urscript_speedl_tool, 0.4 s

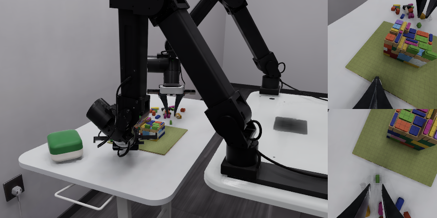R 25 373 992, -1 91 -42, -100 -1 2, 21. L -106 393 795, -1 57 82, 100 -1 2, 0. Camera 409, 0 34 94, 100 0 0

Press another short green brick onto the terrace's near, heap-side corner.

speedl(in_tool([0.001, 0.006, 0.032, 0.01, 0.00, -0.03]), a=5) # right
rq_move(206) # right
speedl(in_tool([0.000, 0.000, 0.000, 0.00, 0.00, 0.00]), a=5) # left
rq_move(255) # left
